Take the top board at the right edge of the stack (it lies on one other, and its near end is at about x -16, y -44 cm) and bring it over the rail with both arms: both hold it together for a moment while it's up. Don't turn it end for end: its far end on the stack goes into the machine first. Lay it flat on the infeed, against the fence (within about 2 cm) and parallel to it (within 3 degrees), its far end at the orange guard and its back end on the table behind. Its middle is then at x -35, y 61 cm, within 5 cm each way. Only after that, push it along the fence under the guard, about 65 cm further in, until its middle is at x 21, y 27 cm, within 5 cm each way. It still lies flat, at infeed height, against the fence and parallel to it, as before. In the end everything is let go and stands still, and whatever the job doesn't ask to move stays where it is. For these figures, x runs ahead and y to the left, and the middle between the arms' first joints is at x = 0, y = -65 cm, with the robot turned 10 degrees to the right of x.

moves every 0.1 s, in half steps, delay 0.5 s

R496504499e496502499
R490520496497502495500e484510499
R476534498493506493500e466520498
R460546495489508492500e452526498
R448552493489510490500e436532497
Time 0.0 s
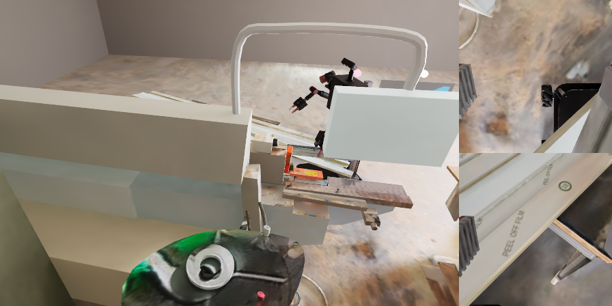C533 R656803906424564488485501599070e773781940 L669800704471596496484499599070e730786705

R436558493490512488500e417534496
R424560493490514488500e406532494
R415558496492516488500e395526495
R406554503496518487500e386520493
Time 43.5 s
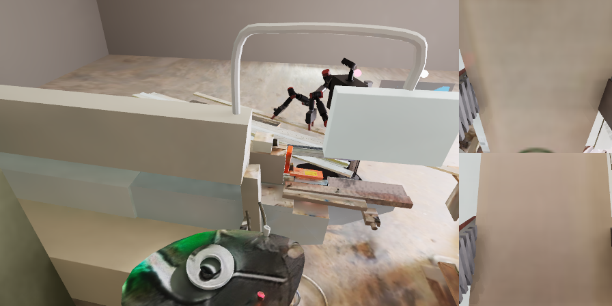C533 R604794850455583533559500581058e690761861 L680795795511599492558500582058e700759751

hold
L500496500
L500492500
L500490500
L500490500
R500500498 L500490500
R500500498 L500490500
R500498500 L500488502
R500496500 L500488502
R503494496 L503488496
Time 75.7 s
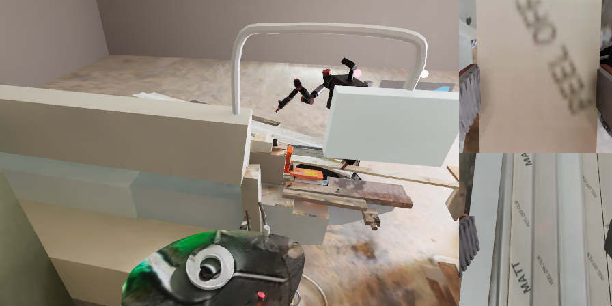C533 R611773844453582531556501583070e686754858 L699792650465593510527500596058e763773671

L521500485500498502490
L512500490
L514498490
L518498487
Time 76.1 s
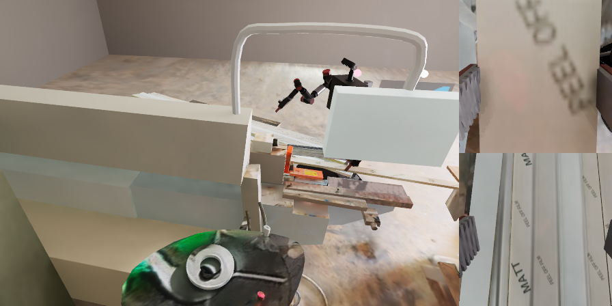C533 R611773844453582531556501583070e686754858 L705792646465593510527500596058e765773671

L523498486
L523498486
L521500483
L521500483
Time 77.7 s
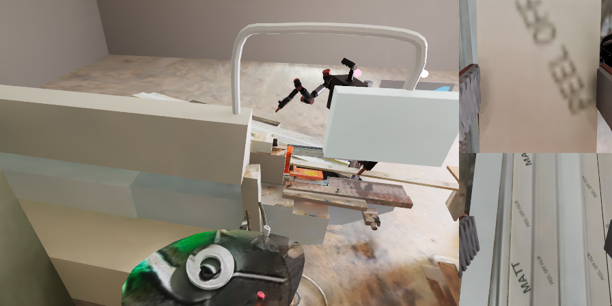C533 R611773844453582531556501583070e686754858 L722792635464593510525500597058e772772670

L513498492
L520498487
L524500488
L524500488
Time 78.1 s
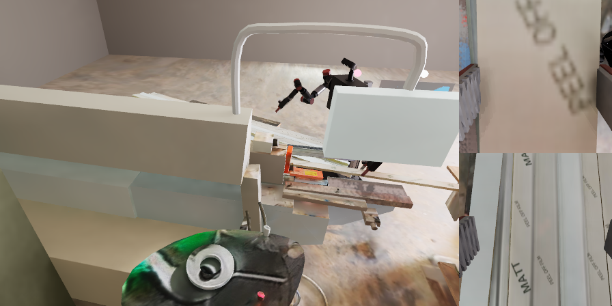C533 R611773844453582531556501583070e686754858 L727792632464593509525500597058e774771669

L524498488
L523498486
L523498486
L524498488
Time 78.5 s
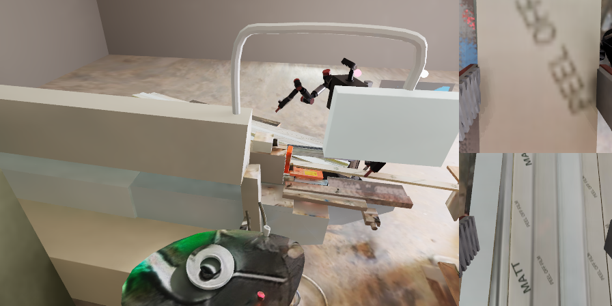C533 R611773844453582531556501583070e686754858 L731792630464593509525500597058e776770669

L513498492
L513500492
L522498489
L524498488
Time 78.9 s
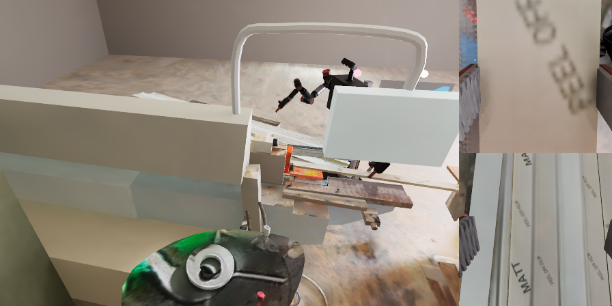C533 R611773844453582531556501583070e686754858 L737792627464593509525500597058e778769668

L524498488500498500490
L524500488
L524500488
L524498488
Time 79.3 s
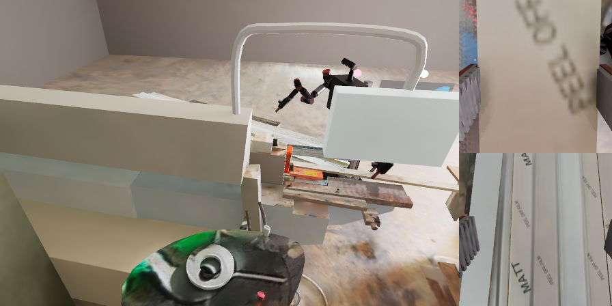C533 R611773844453582531556501583070e686754858 L742792624464593509525500597058e779768668

L524498488
L513498492
L513498492
L522500489
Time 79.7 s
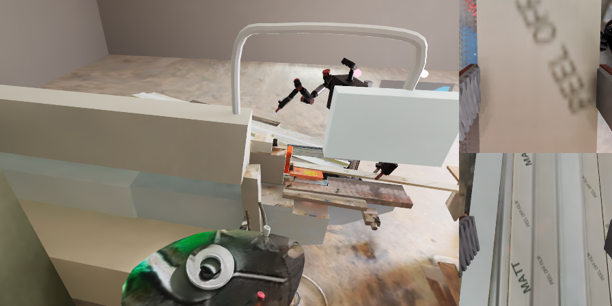C533 R611773844453582531556501583070e686754858 L746792622464593509524500597058e781767667

L524500490
L524498490
L524498488
L524498488
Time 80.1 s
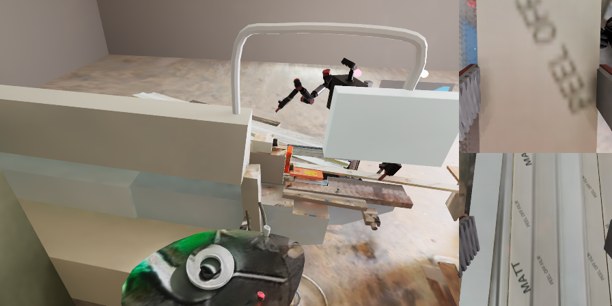C533 R611773844453582531556501583070e686754858 L751791620464593509524500597058e783766667

L524498488
L524498488
L513498494
L515500494
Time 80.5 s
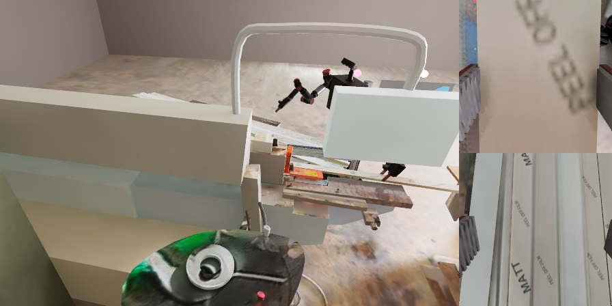C533 R611773844453582531556501583070e686754858 L756792618464593509524500597058e785764666

L522500491
L524498490
L524498488
L526498488
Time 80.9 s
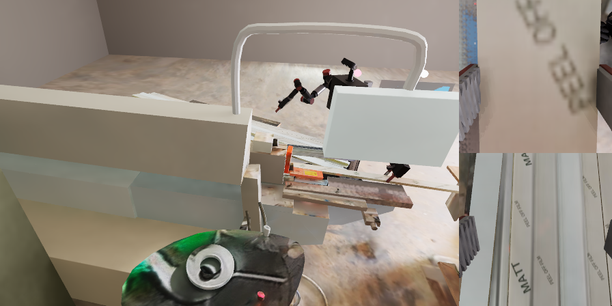C533 R611773844453582531556501583070e686754858 L761791616464593509524500597058e787762665

L526498490
L524498490500498500490
L524498490
L515498494
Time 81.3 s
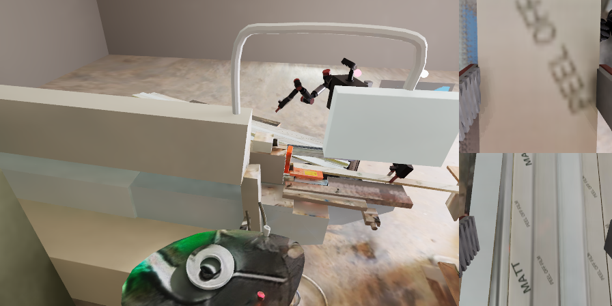C533 R611773844453582531556501583070e686754858 L765792614464593509524500597058e788761665

L515500494
L522500491
L524498490
L524498490
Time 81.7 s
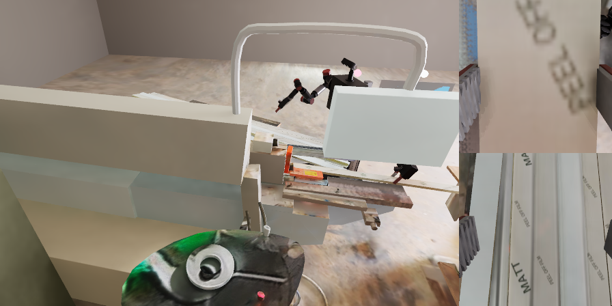C533 R611773844453582531556501583070e686754858 L771791612464593509524500597058e790758664

L526498490
L526498490
L524498490
L524498490
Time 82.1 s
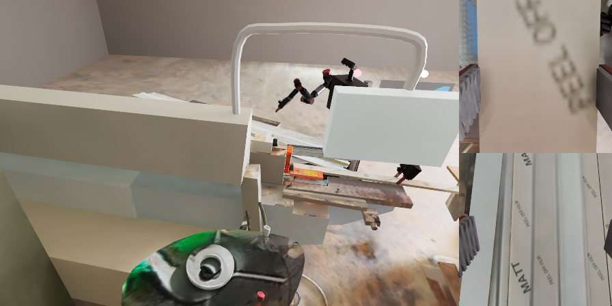C533 R611773844453582531556501583070e686754858 L775792610464593509523500597058e792756663

L515498494
L515498494
L522500491
L526500490
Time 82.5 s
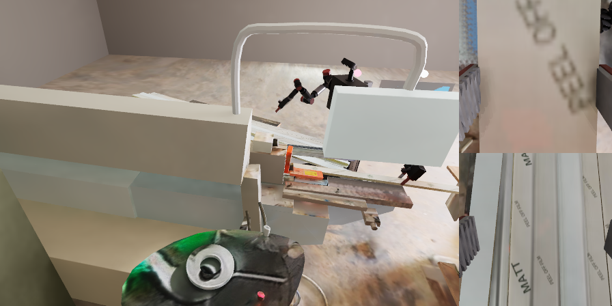C533 R611773844453582531556501583070e686754858 L781791608464593509523500597058e794753662

L526498492
L524498492
L521498493
L517498493
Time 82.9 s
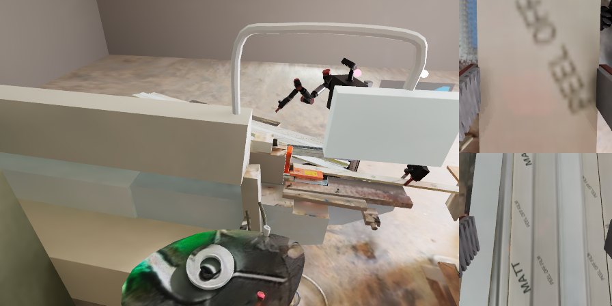C533 R611773844453582531556501583070e686754858 L785791607463593509523500597058e796750661

L515498492
L515498494
L515500496
L509500497
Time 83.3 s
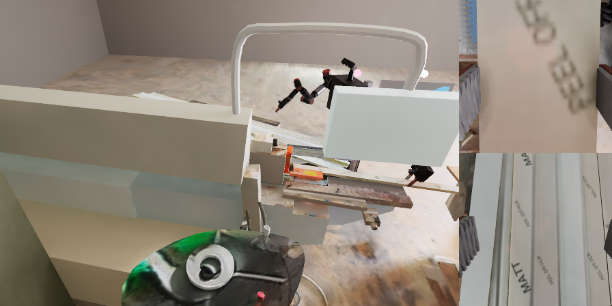C533 R611773844453582531556501583070e686754858 L791791605463593509523500597058e797746660

L502504498
L500508498
L500508498
L498508500
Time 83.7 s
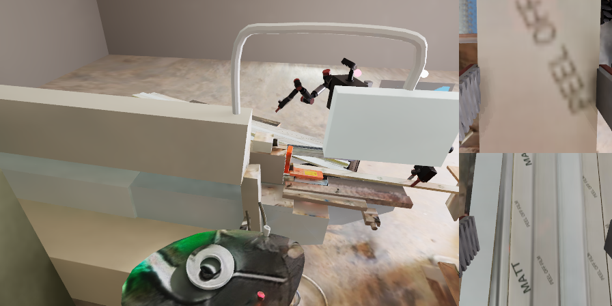C533 R611773844453582531556501583070e686754858 L794791604464593509523500597058e799744659

L498508500
L498506500
L498504500
L500504500
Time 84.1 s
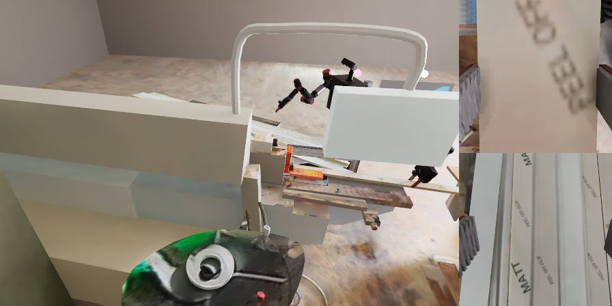C533 R611773844453582531556501583070e686754858 L795793603464593509523500597058e799743659

L500504500
L498504500
L498504500
L498504500
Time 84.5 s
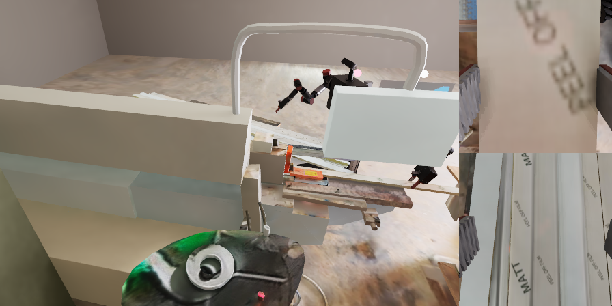C533 R611773844453582531556501583070e686754858 L795794603464593509523500597058e799744660

L498504500
L498504498
L500504498
L500504500
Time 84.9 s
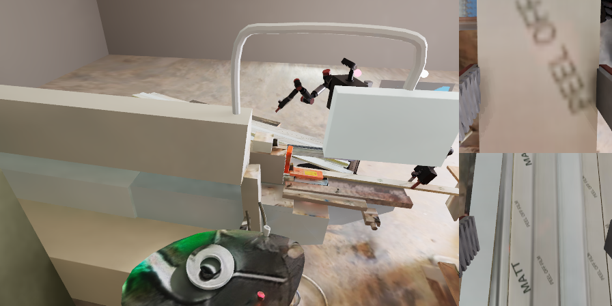C533 R611773844453582531556501583070e686754858 L796795603464593509523500597058e799744660

L498504500
L498504500
hold
L498504498
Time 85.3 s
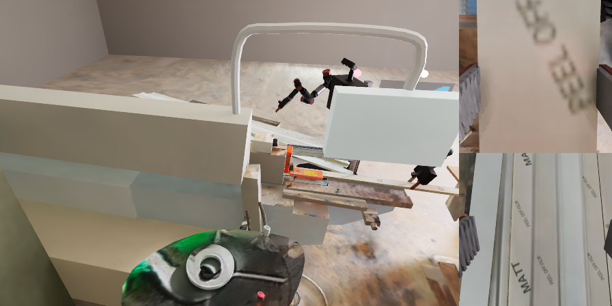C533 R611773844453582531556501583070e686754858 L796796603464593509523499597058e799745660

L498506498
L496506497
L498506498494500487490
L498506498490500472490
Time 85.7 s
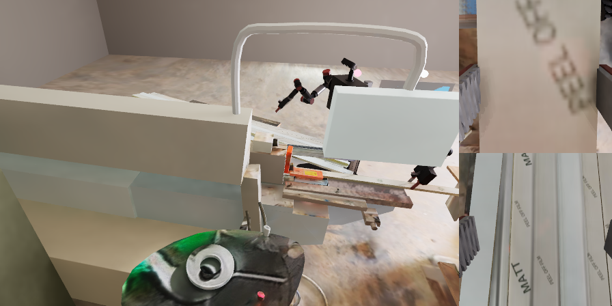C533 R611773844453582531556501583070e686754858 L796796603465593509523499597058e799745660

L498504498491500468490
L500500500500500500490
L500500500500500500490
L499498494495500481490
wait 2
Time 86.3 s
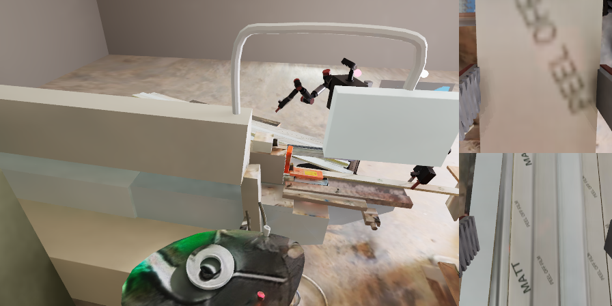C533 R611773844453582531556501583070e686754858 L796796603474596506523500597058e798747661

hold
L498502500499500496490
L498504500497500493490
L498504502497500493490
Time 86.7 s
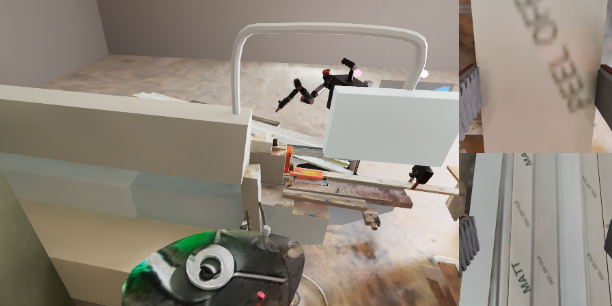C533 R611773844453582531556501583070e686754858 L797796603480598505523500597058e797750662

L496502499
L496504499499500496490
L496504499499500494490
L496504499499500494490
L496504499
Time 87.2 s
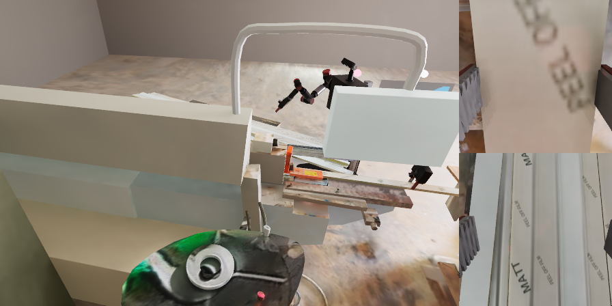C533 R611773844453582531556501583070e686754858 L797796603484599503523500597058e796752662

L500500500
L500500500
L497508504
L504496501
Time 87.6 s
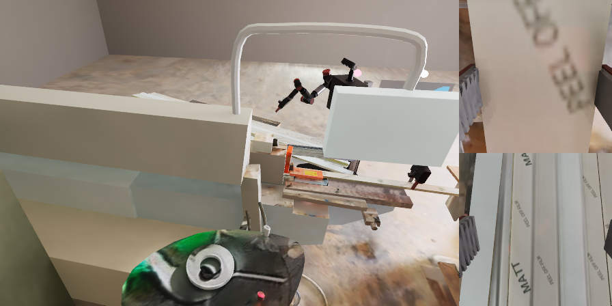C533 R611773844453582531556501583070e686754858 L797796603488599502523500597058e796753663

L500498498
hold
hold
L498500500
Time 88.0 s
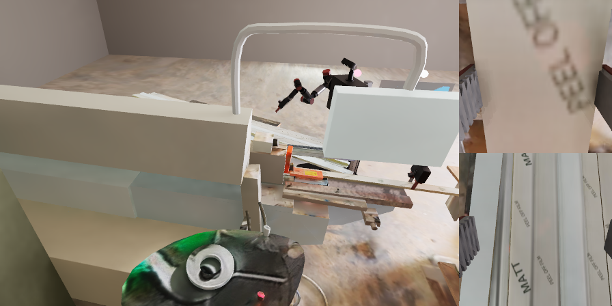C533 R611773844453582531556501583070e686754858 L797796603490599502523500597058e796753663

L496502499
L496502499
hold
L496502499
L494504499
L494504497
L496502497496500487490
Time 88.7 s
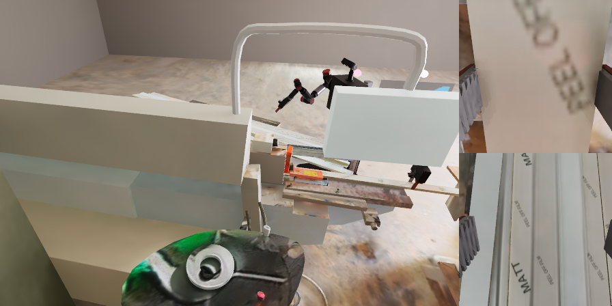C533 R611773844453582531556501583070e686754858 L797796603489599503523500597058e796753663

L498502498492500472490
L500500500500500500490
L500500500500500500490
L494502497496500487490
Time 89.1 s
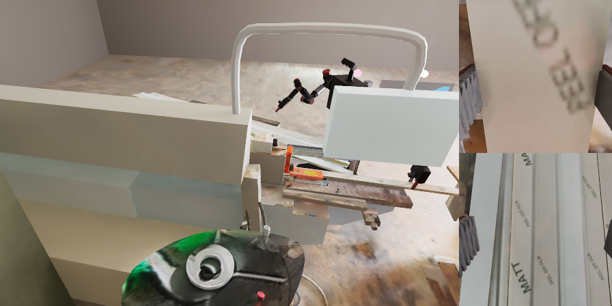C533 R611773844453582531556501583070e686754858 L797796603490600503523500597058e796753663

hold
hold
hold
hold
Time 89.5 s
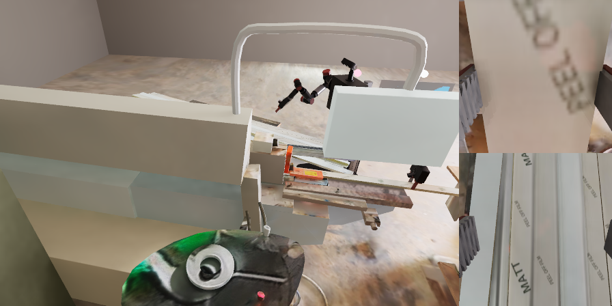C533 R611773844453582531556501583070e686754858 L797796603495600501523500597058e795754663

L498502500
L498504502
L498502502
L496502499
L496504501500500498490
L496506501
L498504500496500485490
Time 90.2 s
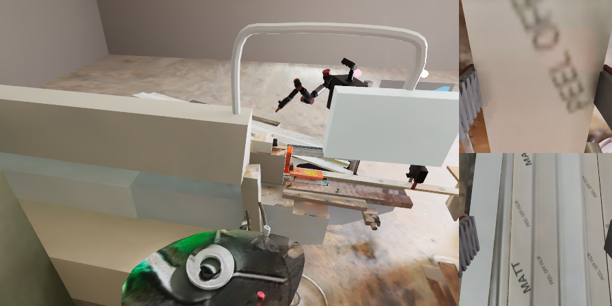C533 R611773844453582531556501583070e686754858 L797796603500600500523500597058e795755664

L500502498492500472490
L500502500491500468490
L500500500500500500490
L500500500500500500490
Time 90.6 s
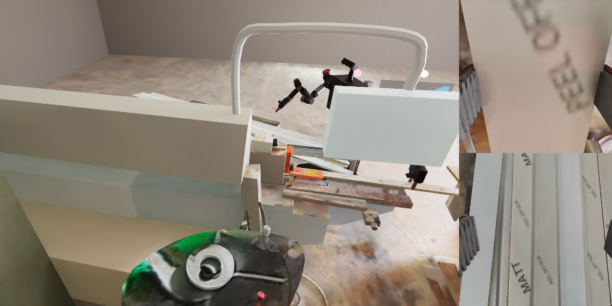C533 R611773844453582531556501583070e686754858 L797796603502600499523500597058e795756664

L494502497495500483490
L500502500499500494490
hold
hold
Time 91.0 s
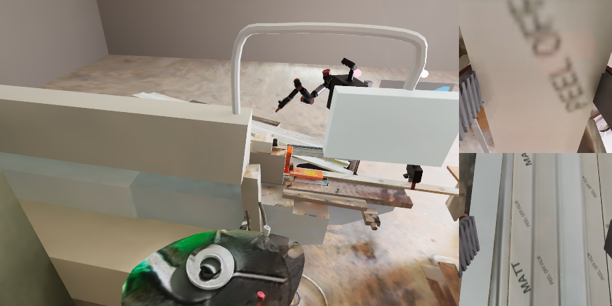C533 R611773844453582531556501583070e686754858 L797796603509600498523500597058e795758665

L500498500496500487490
L500496500492500472490
L502498498491500468490
L502500500493500468490
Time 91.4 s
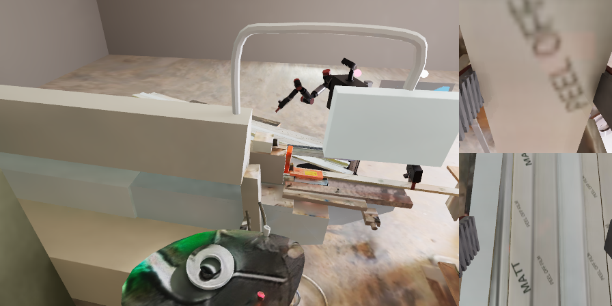C533 R611773844453582531556501583070e686754858 L797796603517598496523500597058e795758665

L502500500493500468490
L502498498493500468490
L500498500493500468490
L500498500491500468490
L502500498495500483490
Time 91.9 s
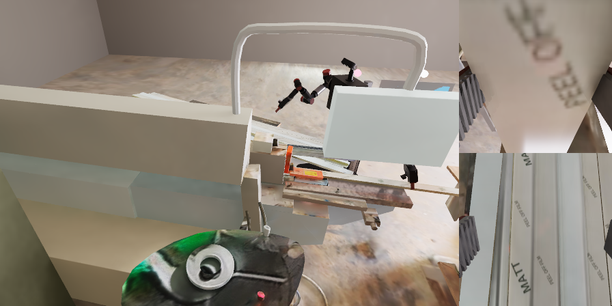C533 R611773844453582531556501583070e686754858 L797796603535593491523501597058e795759666

L500500500
hold
hold
L500494498
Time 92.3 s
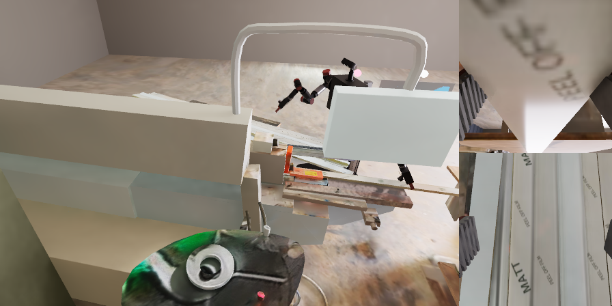C533 R611773844453582531556501583070e686754858 L797796603557581486523500597058e795758665

L500490498500504500490
L502488500
L506488499
L517490495
L525494494
L527494494
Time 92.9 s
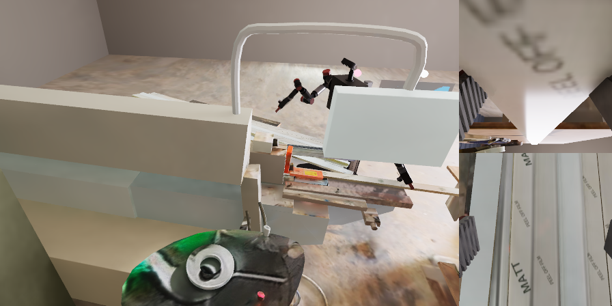C533 R611773844453582531556501583070e686754858 L797795603560579485523501597058e795758665

L527494494
L527494494
L529494495
L530494493
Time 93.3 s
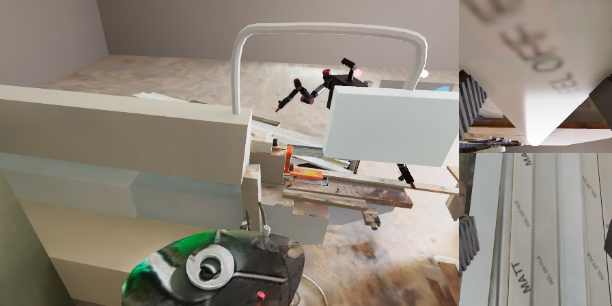C533 R611773844453582531556501583070e686754858 L800794602559579485523502597058e796758666

L517496495
L517496497
L525496496
L529498497
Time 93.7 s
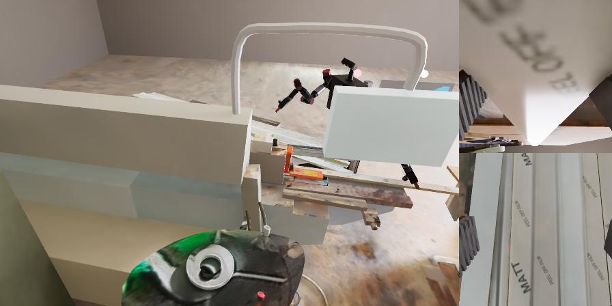C533 R611773844453582531556501583070e686754858 L806793601559579485523502597058e798757667

L529498497
L529496497
L529496497
L529498497
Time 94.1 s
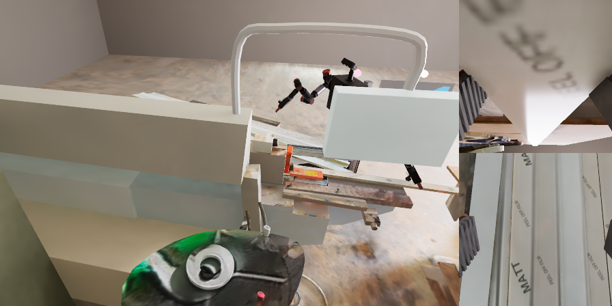C533 R611773844453582531556501583070e686754858 L810793600559579485523502597058e800757668

L519498497
L517496493
L524496490
L526496488
